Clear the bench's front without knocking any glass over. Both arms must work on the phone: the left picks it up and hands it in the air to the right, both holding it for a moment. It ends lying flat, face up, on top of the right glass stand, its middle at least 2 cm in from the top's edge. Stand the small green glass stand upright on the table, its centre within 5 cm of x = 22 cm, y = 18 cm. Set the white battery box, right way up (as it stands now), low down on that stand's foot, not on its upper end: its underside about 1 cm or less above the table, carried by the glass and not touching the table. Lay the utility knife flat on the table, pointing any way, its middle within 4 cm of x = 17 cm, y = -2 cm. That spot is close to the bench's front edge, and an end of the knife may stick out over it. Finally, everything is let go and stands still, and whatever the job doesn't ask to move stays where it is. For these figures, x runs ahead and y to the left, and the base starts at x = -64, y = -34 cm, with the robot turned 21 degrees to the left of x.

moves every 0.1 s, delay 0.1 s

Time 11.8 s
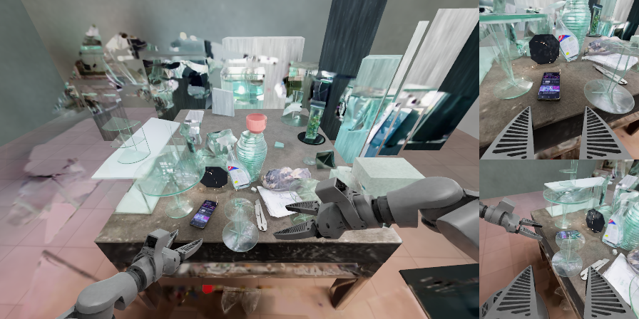C536 R528620341433565537548499588098e605592236 L450661355530554579594499465093e416592205 E500536

B521503500
B521503500
B521503500
B521503500
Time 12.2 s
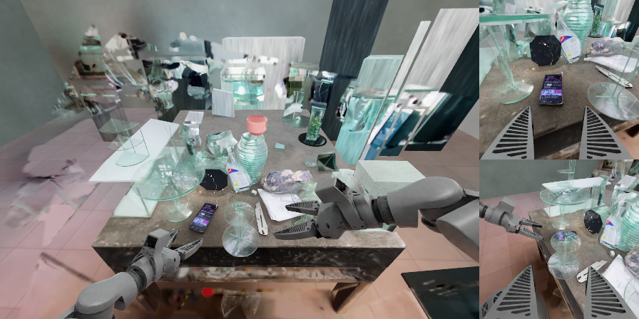C535 R524620342434565538549499587098e600591236 L446660357531554578593499464093e411591208 E500536

B521504500
B522504500
B522504500
B522503500
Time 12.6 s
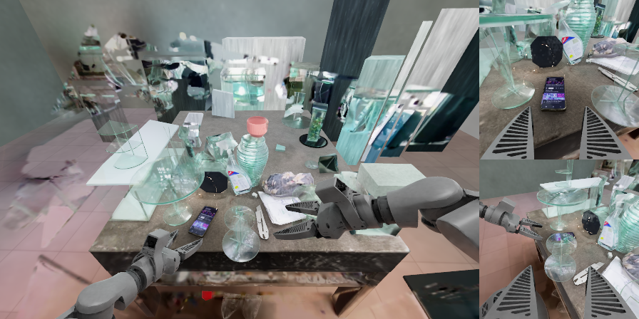C536 R529624338433565537548499588098e607595233 L451664351530554579594499465093e418595202 E500536

B517503500
B511502500
B507502500
hold
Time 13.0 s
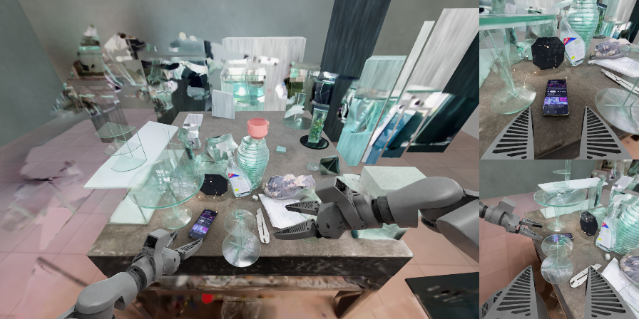C536 R525622337434565537548499588098e602593232 L447662351530554579594499465093e413593201 E500536

hold
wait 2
L502505508
L504509516
L507516530
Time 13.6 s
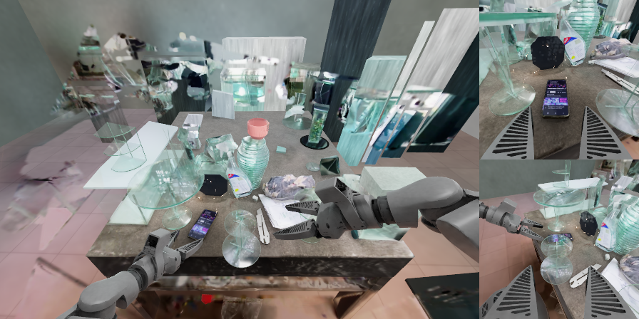C535 R532619347433565537547499588098e610591242 L455661362530554579594498465093e421592213 E500536

L509520539500501501500
L507519538
L505518533
L504515522
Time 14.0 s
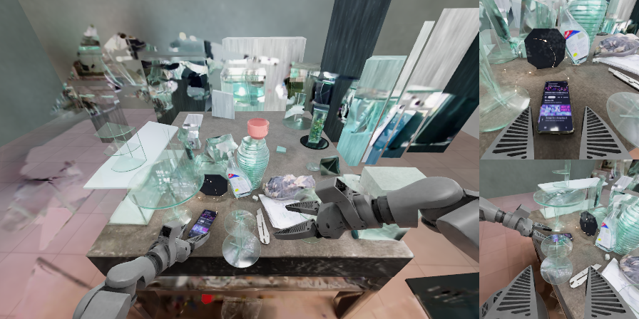C535 R532619347433565537547499588098e610591242 L459670374531555578593498464093e422597225 E500536

L503511515
L502508509
L501506506
L501504503
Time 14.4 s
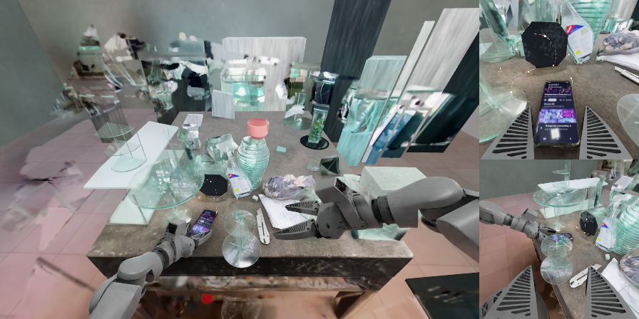C535 R532619347433565537547499588098e610591242 L460674379531554578593498464093e424599232 E500536

L500502502
hold
hold
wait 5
L500501500500500500460
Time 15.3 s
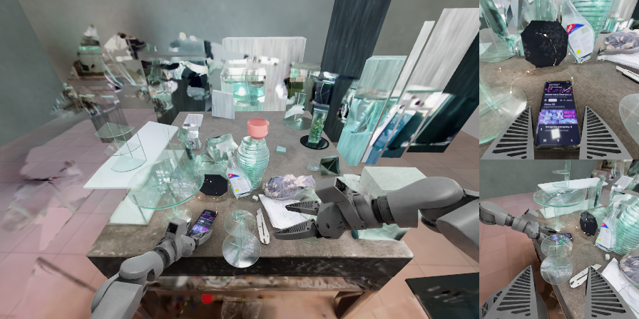C535 R532619347433565537547499588098e610591242 L460674380530554578593499465093e424599233 E500536

L500501500500500500460
L500500500500500500460
L500500500500500500460
L500500500500500500460
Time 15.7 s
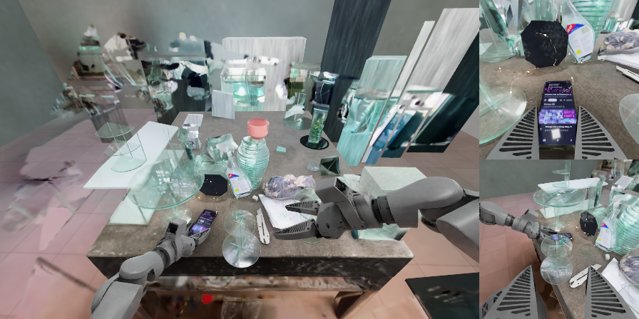C535 R532619347433565537547499588098e610591242 L460674380530554578593499465071e424599232 E500536

L500500500500500500460
R500499502499499500500 L501490497
R499499504499497500500 L501480495
R498499505500496500500 L502469482
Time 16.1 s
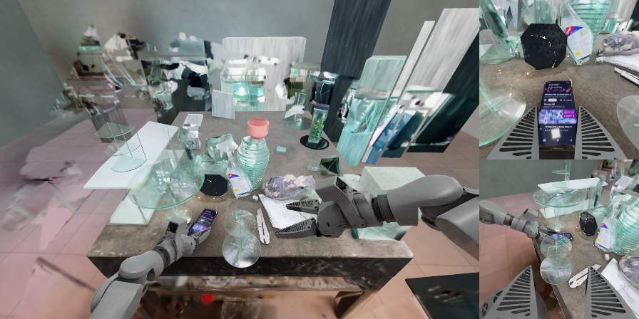C535 R532619347433565536547499588098e610590244 L460671380531554578593499464071e424599231 E500536

R498497507500495500500 L505463470500501500490
R497496509500493500500 L508461464499504499490
R497494512500492500500 L508461463499507499490
R497493515500491500500 L508456469499512500490
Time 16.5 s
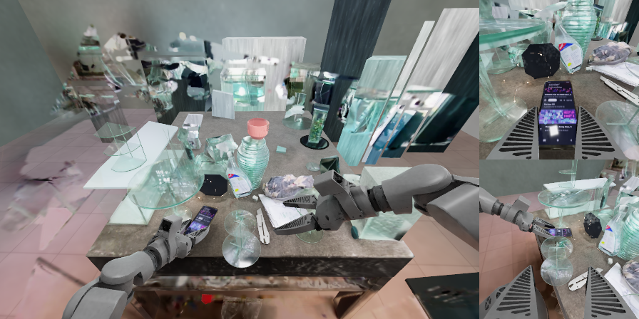C535 R531619350430565530539499592098e613588251 L462656370533554578592499461071e420595221 E500536

R498492518501490500500e515481533 L508453475499515500490
R499490520501490500500e515477534 L508450484500519500490
R503491522502490499500 L509450489500522500490
R501489521502490500500 L512456496500523501490
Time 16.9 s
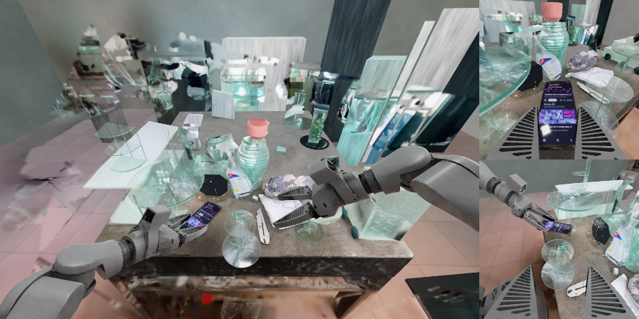C535 R529617355426565519525501597098e617582263 L465636361551554567581498441071e409587220 E500536

R500489521501491500500 L518464500500524501490
R500490519501492500500e505480530 L522474504500523501490
R499490518502493500500e506479526 L526479508501523501490
R504490519503495499500 L532484510502523500490
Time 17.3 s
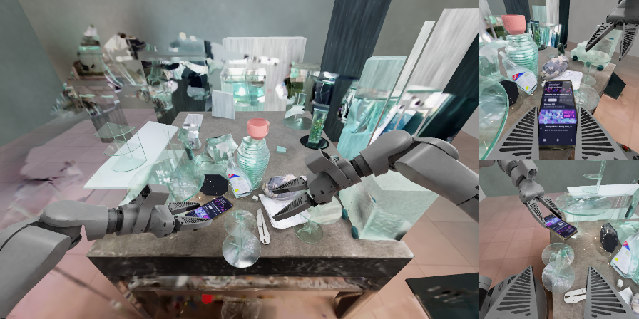C535 R528615360424565508511501599098e617577275 L474624359570555546556497417071e397579237 E500536

R500491513501495500500 L533486514502523500490
R499495509501496500500 L536489515502523500490
R499496507e505486510 L536490519503522500490e502478573
R499500503e510483505 L536493521503521500490e509478573
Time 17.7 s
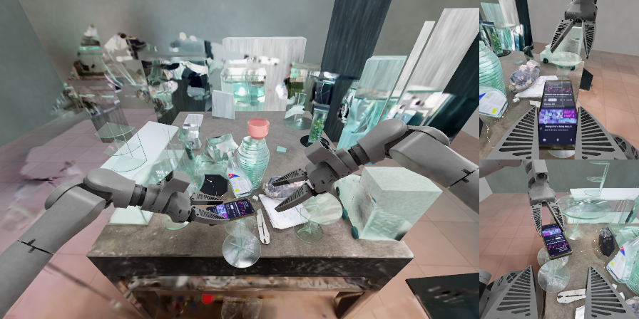C535 R528613364424564504505500600098e616574282 L491624360582555518524496403071e395575262 E500536

R504497506 L533491523503521500490
R502498503 L528489521504516499490
L523488518503511498490
Re505491502 L512493508501506499490e507487523
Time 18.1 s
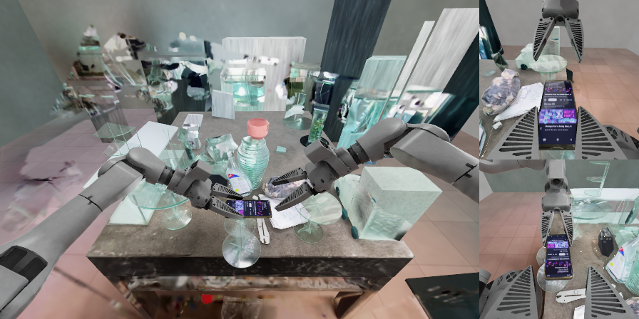C535 R529612365424565504505499600098e619570283 L504625365584555497498497400071e402570286 E500536

Re505491502 L505494505e498489509
R503497504 L497494505
L499497502
R499501499 L500497501
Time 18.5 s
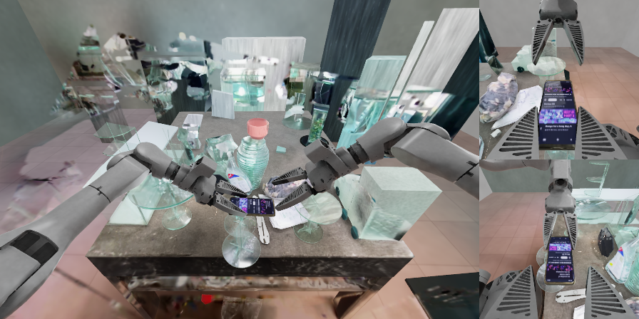C535 R529612365424565505505499600098e620568283 L506624367584555494494498400071e403567291 E500536

L501497500
L501498500
hold
hold
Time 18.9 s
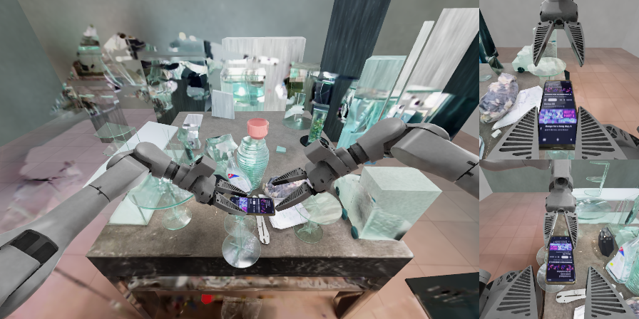C535 R529612365424565504505499600098e620568283 L506623367584554494494498400071e403567291 E500536

hold
hold
R492507501
R483513501
R477520502
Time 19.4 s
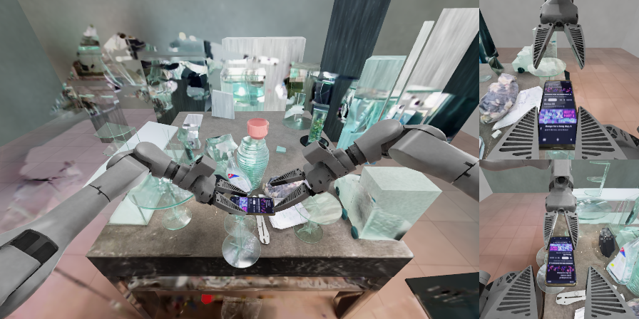C535 R526614365424564504505499600098e619569283 L506623367584554494494498400071e403567291 E500536

R474524502e490507507
R479519502e494504506
R487509505
R491506503
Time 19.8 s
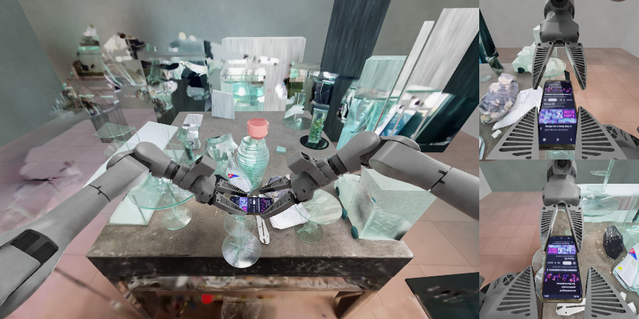C535 R518622366424565504505500600098e616572285 L506623367584554494494498400071e403567291 E500536

R494507501
R498505501
R500503501
R501503501
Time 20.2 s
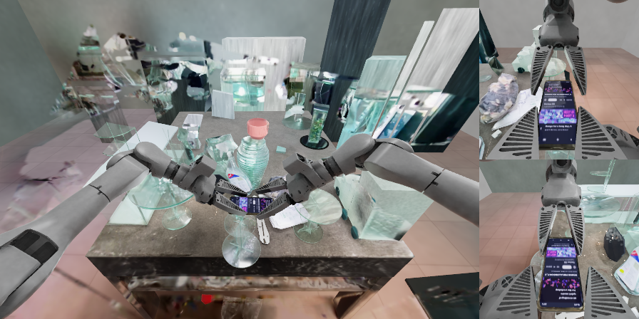C535 R516623366424564504505499600098e615573286 L506623367584554494494498400071e403567291 E500536

R501503501
R501503501
R501503501
R501502500
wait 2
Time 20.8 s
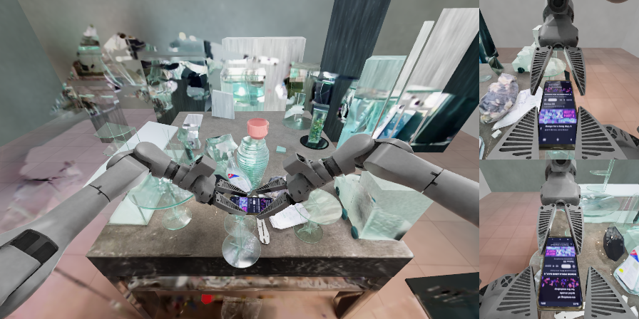C535 R516624366424565504505499600098e615573286 L506623367584554494494498400071e403567291 E500536

R500501500500501500460
R500501499500501500460
R500500499500500500460
R500499500499500500460
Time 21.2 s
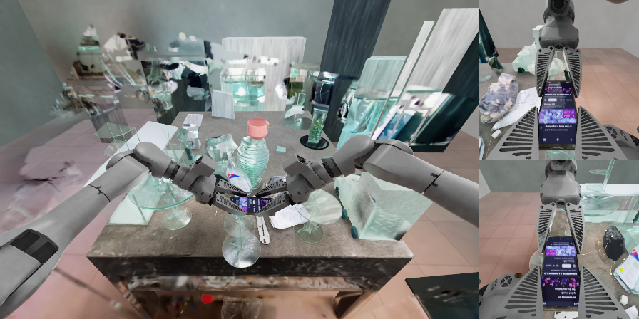C535 R516624366424565505506499600071e615573285 L506623367584554494494498400071e403567291 E500536

R500499500499500500460
R500499500500500500460
hold
hold
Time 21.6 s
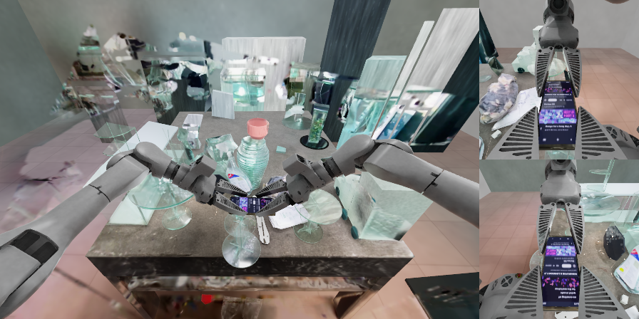C535 R516624366424565505506499600071e615573285 L506623367584554494494498400071e403567291 E500536

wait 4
L499500500500500500525
L499500500500500500525
L499500500500500500523
hold
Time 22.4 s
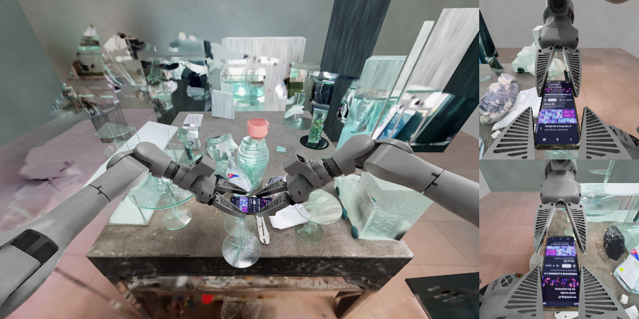C535 R516624366424565505506499600071e615573285 L506623367584554494494498400091e403567291 E500536

hold
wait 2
R509500500 L492493500
R519500500 L483486501
R534500501500508500490 L476484498500493498500
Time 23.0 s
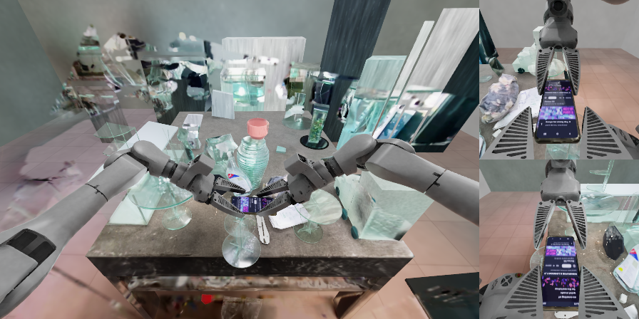C535 R518624366424565505505499600071e616572284 L504621367584554494494498400093e401566289 E500536

R545500502499515500490 L472483495500486495500e464482460
R549507498498518498490 L475500484499481494500e462482443
R547509499498520498490 L477511483500477494500
R543509498498521498490 L487521473499478493500
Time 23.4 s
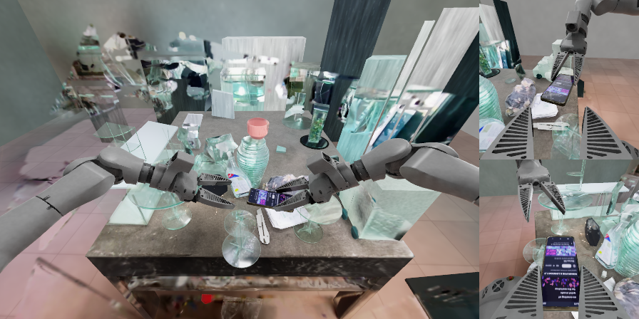C535 R534621369426563522527498596071e626565272 L494612368588545516518502402093e390561274 E500536

R541511497498521498490 L493527469499478493500
R541511496498521498490e517464463 L497530468500478492500
R541511496498521498490e509479462 L499533465500478491500
R540522489496522499490 L501537465501477491500
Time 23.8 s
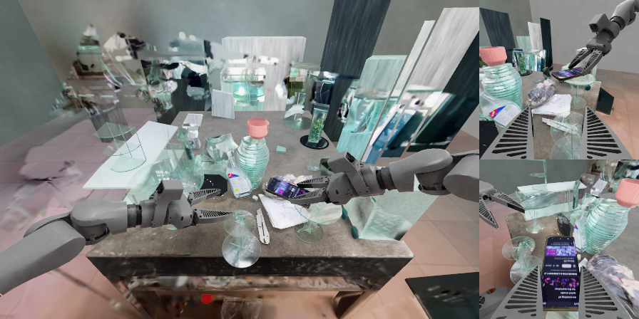C535 R549617374436563544554496584071e634554258 L490618361581534547550502413093e386561248 E500536

R545529486494525500490e493527452 L503539465502477492500
R552532486494527500490e487543450 L506543465504477492500
R552535484494526501490e484542454 L506546467506476492500e551549442
R534524490496517501490 L504546472506476492500e561549451
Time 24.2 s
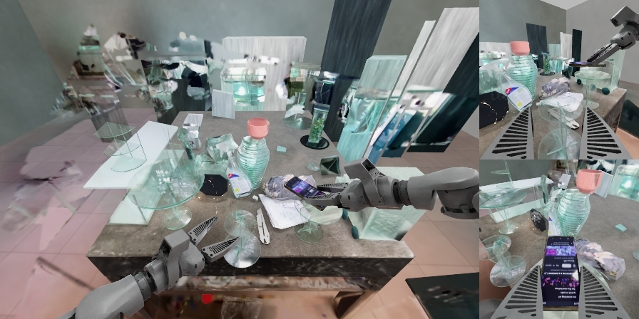C535 R566622374453564560577497563071e632560244 L491634348564522573575501434093e395574225 E500536

R522513496499511501490 L505545476506477493500
R512506499500506501490 L504535485505482495500
R503504498 L503524492504487496500
L502511498502493498500
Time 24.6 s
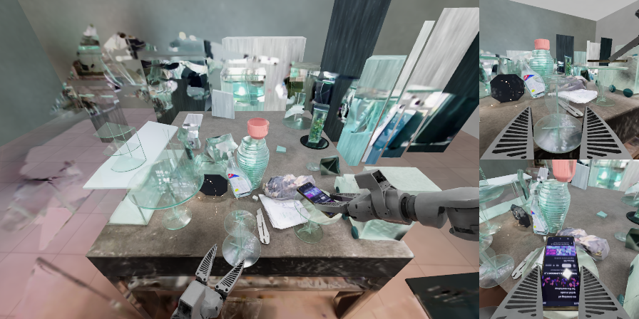C535 R574626373461565565585499552071e629566237 L493651339543512590590500457093e416589213 E500536

Re498505500 L502503500
Re498505500
hold
hold
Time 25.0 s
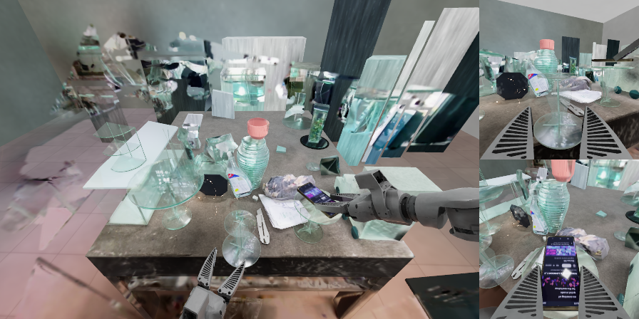C535 R574627372461565565586500552071e629567237 L493653338539510591592499461093e421592213 E500536

hold
hold
hold
hold
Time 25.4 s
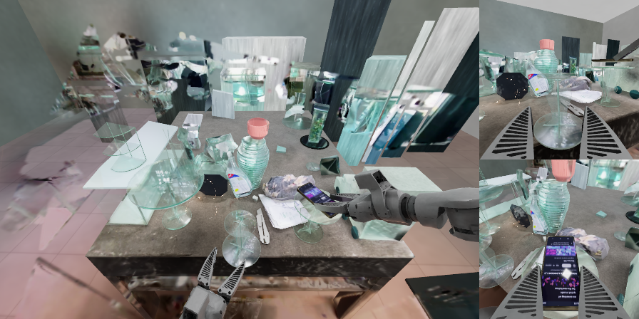C535 R574627372461565565586499552071e629567237 L493653338539510591592499461093e421592213 E500536

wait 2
R500506500 L504499509500501500507
R500513500 L507498518500501500507
R502510502 L512498533
R503506502 L516498543
R502502502 L514498542
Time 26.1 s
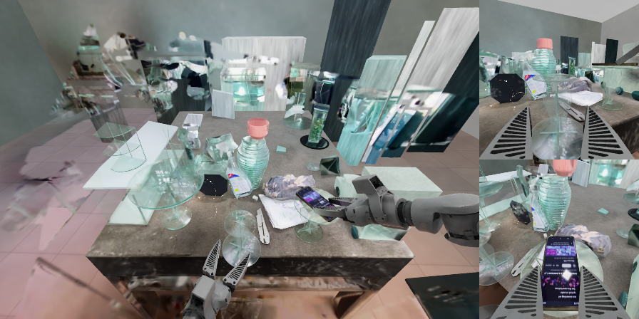C535 R574631372461566565585500552071e628568236 L496653345540510591591499460099e423594216 E500536

R501500502 L512500536
R501499502 L509502526
R502499502 L507502519
R502499501 L504502512
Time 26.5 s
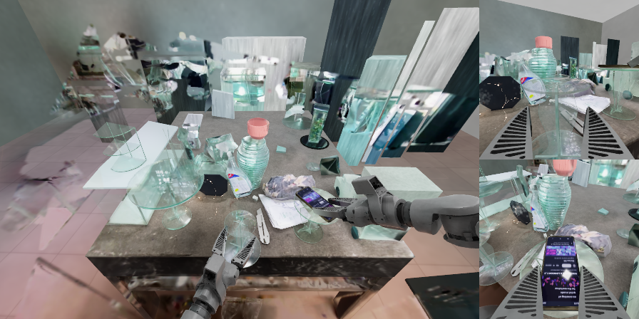C535 R574632372461565565585500552071e628568236 L502652360540510591592500460099e427599226 E500536

R502499501 L502502508
L501502504
Re498504500 L500502501
Re498504500 L500502500
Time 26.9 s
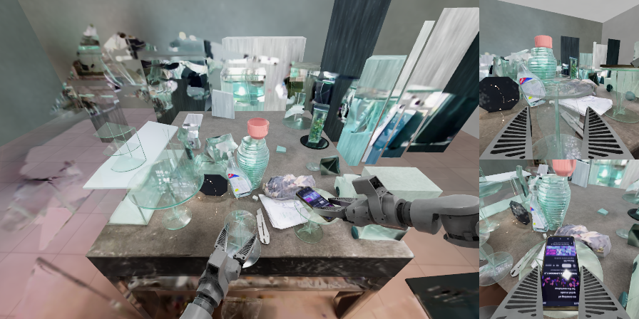C535 R574632372461565565585500552071e628569236 L503652362540510591592500460099e428600228 E500536

L500502500
L500502500
L499502500
hold
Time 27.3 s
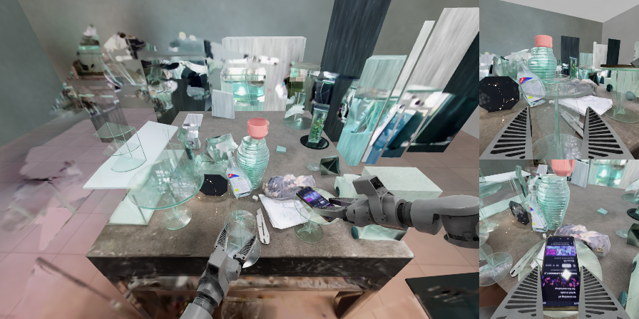C535 R574632372461565565586500552071e628569236 L503652362540510591592499460099e428600228 E500536

hold
hold
hold
R500500500500500500523 L500500500500501500460
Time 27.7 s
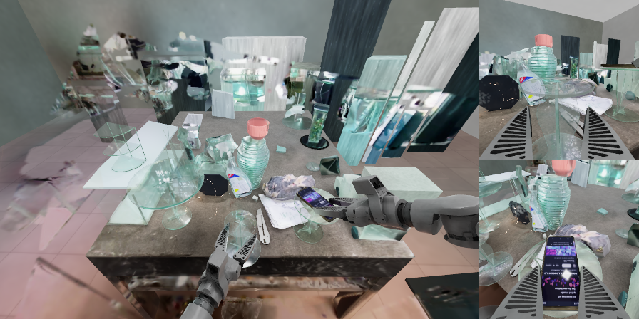C535 R574632372461565565586500552071e628569236 L503653362540510591592499460099e428600228 E500536

R500500500500500500523 L500500500500501500460
R500500500500500500521 L499500501500500501460
L499500500500500501460
L499500500501500500460
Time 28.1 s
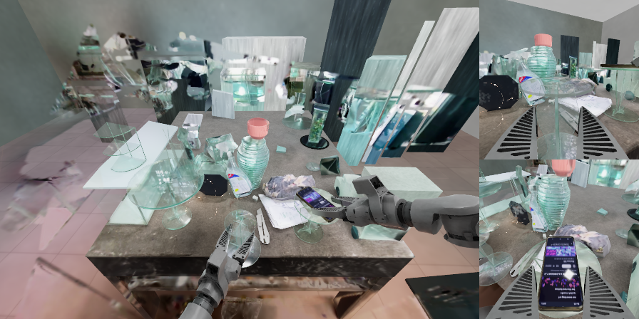C535 R574631372461565565586500552092e628569236 L503653362540510591591499459078e428600228 E500536

L500500500501500500460
hold
R504492493 L498492502
R508484487 L494484504
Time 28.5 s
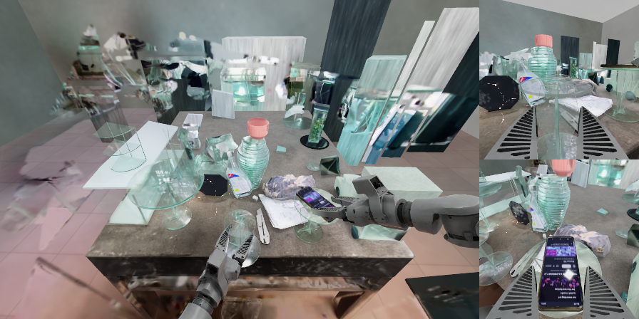C535 R575630373461565566586499552092e627569235 L503653363540510591591499460078e427600229 E500536

R497486473500503500500 L481483515
R487487466501506501500 L470488524
R466494463502511504500 L464491530
R452501465504515505500 L465492531
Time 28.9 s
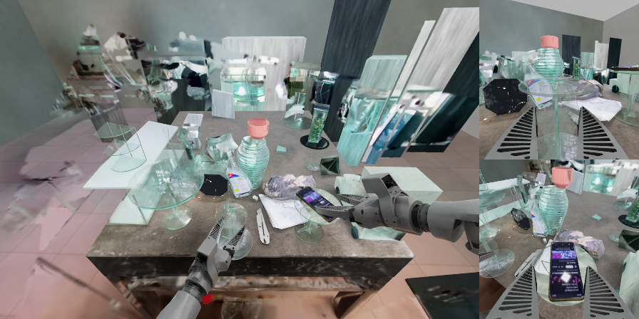C535 R573621365466562571589497546092e624571225 L494649369540511591591499460078e423598230 E500536

R443506470505516504500 L464495531
R443507477507516504500e456530470 L463495532
R447511491508515503500e456531483 L465497531
R450518500507514503500 L467499530
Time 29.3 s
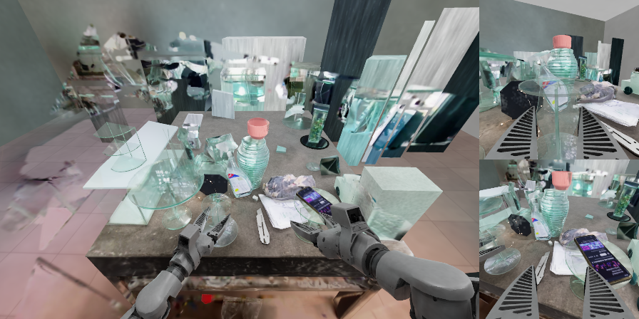C535 R550627353480556581597498525092e609582212 L480649381541511591591499459078e418597237 E500536

R463528514507510502500 L477501521
R472538524505507502500 L485502514
R479546526503505501500 L493502508
R481548527502504501500 L498501505
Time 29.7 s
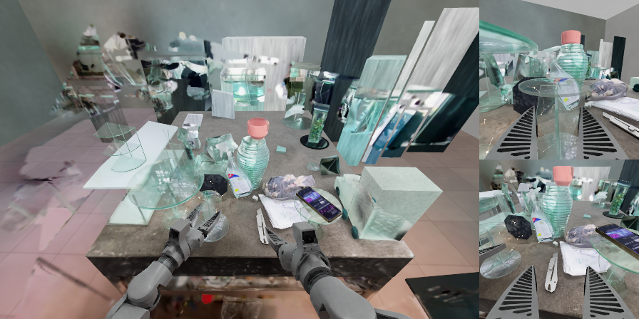C535 R534642356489549586599499513092e594593214 L471653388541511591591500459078e417597244 E500536

R482548525e467518518 L500500502
R484546524
R487536517
R492525513
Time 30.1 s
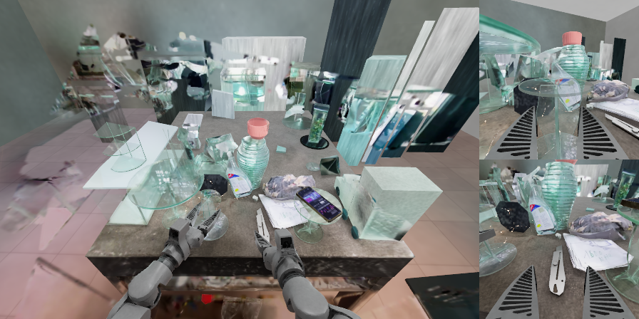C535 R528661366491549587599499511092e582600220 L471653389540510591591500459078e418598245 E500536

R495512507
R497504502
R498500499
R498501499
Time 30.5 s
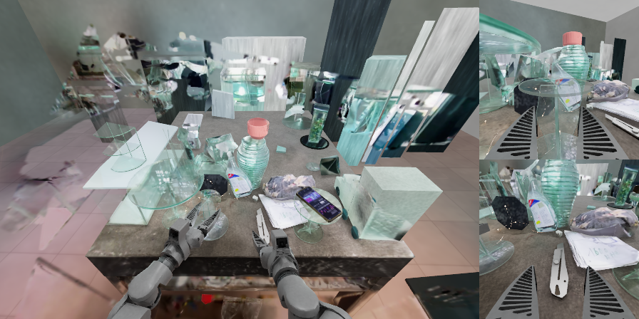C535 R526665368491548587599499510092e579602224 L471653389540510591591499460078e418598246 E500536

R498501499
R498501498
hold
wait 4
R500500500500500499461 L500500499500500500522
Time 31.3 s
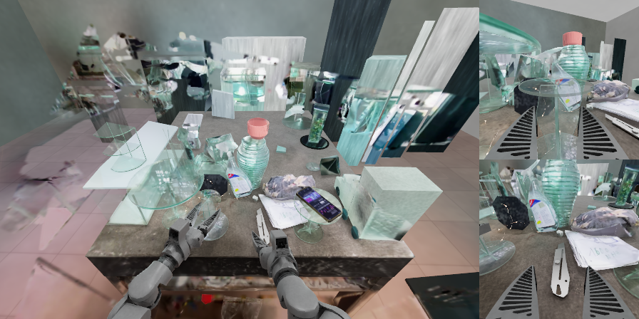C535 R526665368491548587599499510092e579602224 L471653389540510591591499460078e418598246 E500536

R500500500500500499461 L500500499500500500522
R501500500500500500481 L500499500500500500520
hold
hold
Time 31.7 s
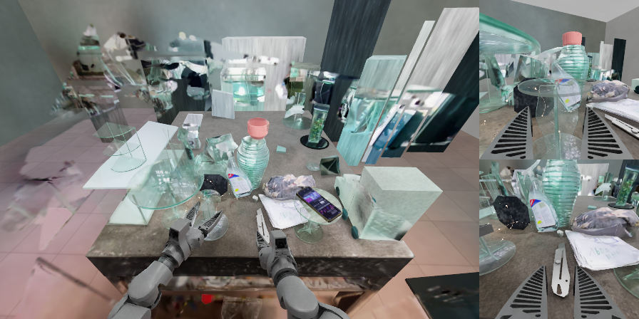C535 R526665368491548587599499511052e579602224 L471653389540510591591499459097e418597245 E500536

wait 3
R500501505496500500500 L495500490
R499502510492500499500 L491499480
R497500520487500498500 L486494464498500501500
R496502527483500498500 L483489452497500502500
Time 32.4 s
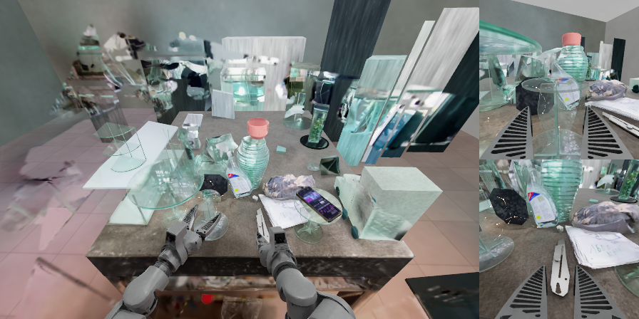C535 R526668370492556582599499511052e577603229 L469651383540510591591499460097e415595240 E500536

R495503529486500499500 L489485445492500504500
R494506528490500499500 L496479444487499505500
R497510519494501499500 L509473454483501506500
R498508513 L519472465481502507500
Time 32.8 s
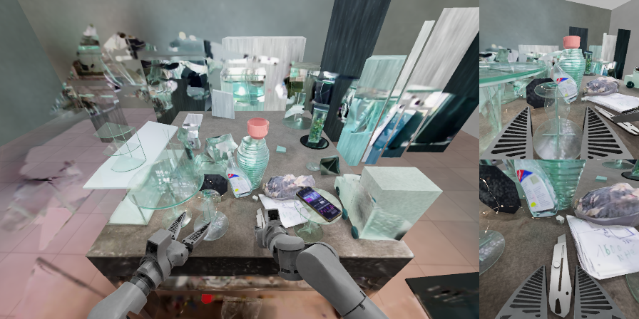C535 R524672379493571570599499511052e569606245 L463641366537523590593500462097e404583222 E500536

R498507506 L529472489482502507500e484482503
R497502504 L524484499489503505500e495500511
R497501503 L521478514491502505500
R498500502 L516483513493501504500
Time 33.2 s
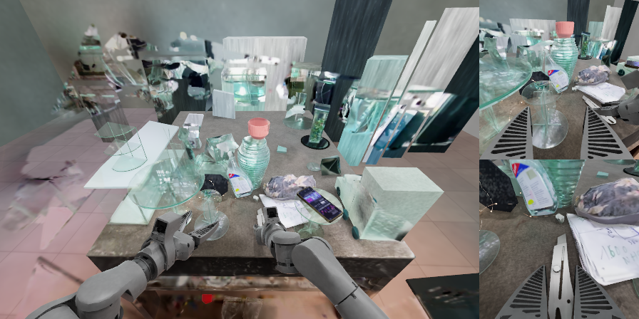C535 R525675381494572569599499510052e567606248 L472633361536545581592498461097e397575222 E500536

R498499502 L524475527494503505500
R498498502 L531476538490503505500
R498499501 L534472552492504506500
R498499501 L535477558493504505500
